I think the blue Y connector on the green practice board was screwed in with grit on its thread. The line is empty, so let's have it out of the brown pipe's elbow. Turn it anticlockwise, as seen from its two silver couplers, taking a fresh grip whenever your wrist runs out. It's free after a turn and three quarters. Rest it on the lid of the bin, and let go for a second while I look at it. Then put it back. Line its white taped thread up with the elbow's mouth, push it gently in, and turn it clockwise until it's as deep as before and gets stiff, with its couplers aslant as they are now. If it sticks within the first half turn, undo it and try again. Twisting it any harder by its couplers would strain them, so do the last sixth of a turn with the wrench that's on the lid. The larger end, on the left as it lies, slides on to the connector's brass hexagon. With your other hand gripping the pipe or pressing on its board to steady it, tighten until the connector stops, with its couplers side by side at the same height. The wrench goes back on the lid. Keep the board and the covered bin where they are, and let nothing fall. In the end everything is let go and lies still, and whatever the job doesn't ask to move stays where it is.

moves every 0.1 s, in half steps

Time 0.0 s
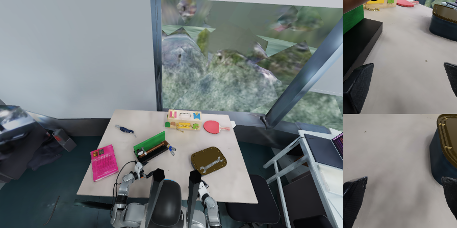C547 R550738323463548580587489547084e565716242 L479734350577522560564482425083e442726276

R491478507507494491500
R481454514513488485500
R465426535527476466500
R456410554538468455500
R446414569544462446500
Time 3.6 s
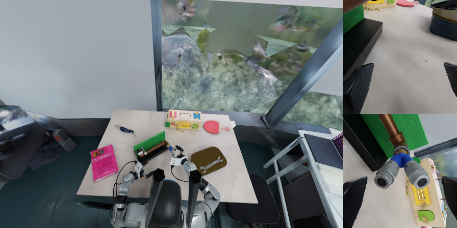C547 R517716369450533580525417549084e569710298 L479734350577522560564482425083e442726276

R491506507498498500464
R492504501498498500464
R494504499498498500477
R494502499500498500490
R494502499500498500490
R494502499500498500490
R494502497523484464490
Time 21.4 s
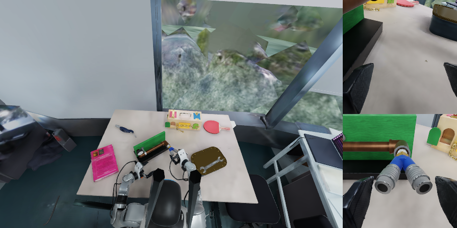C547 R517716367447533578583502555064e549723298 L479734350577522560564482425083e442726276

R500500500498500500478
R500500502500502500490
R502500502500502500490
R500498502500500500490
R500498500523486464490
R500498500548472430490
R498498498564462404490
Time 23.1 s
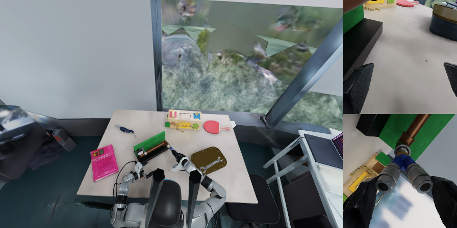C547 R518714367450532580433427487058e574699299 L479734350577522560564482425083e442726276

R497504494567456396490
R497504494565456396490
R497506494565458396490
R500506496542472432490
R502508498519486468490
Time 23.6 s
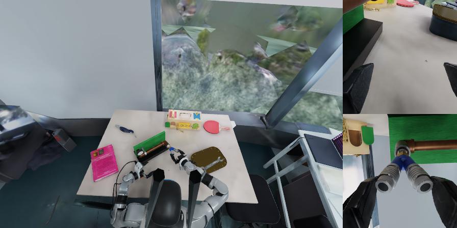C547 R517714367448531580415496447058e575692300 L479734350577522560564482425083e442726276

R502506498503496492490
R502506500
R502506500
R502504500
R502504500
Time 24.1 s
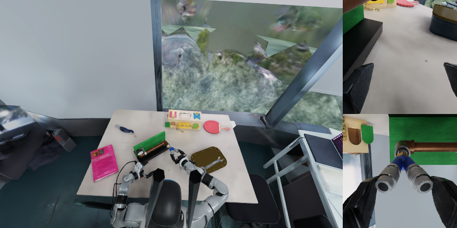C547 R517714367448531580416498446058e575692300 L479734350577522560564482425083e442726276

hold
hold
R505498494
R509496489
R514490479
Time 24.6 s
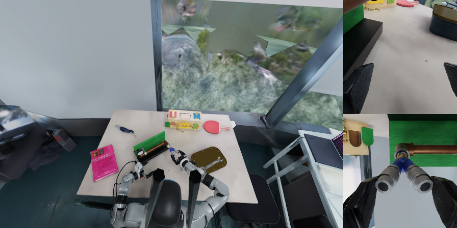C547 R518715365448533579417499445058e576692299 L479734350577522560564482425083e442726276

R520484472
R534478477492510523490
R545476482484520544490
R558466497472534575490
R567460506466542595490
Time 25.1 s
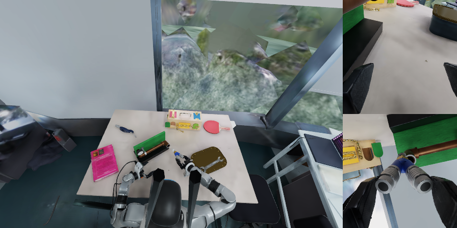C547 R528718358449536578415468459058e581690290 L479734350577522560564482425083e442726276

R576464516461546606490
R580468521459550608490
R584470525457550606490
R586474525455548606490
R588480525455546604490
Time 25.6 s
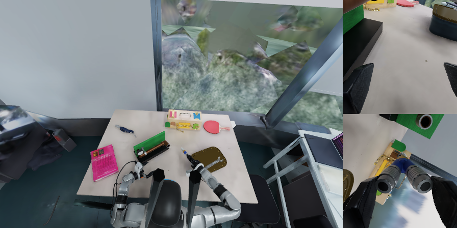C547 R543717360452529583460409508058e584690282 L479734350577522560564482425083e442726276

R586486523453546606490
R586488521453544606490
R588488521453544606490
R588492521453542606490
R586494521455540608490
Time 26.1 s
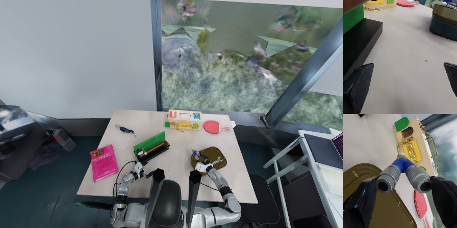C547 R560720362458528586542421546058e584692280 L479734350577522560564482425083e442726276

R586498521455538608490e494536501
R588500519455538608490
R582504517460534598490
R574506516467530587490
R551514510477520564490
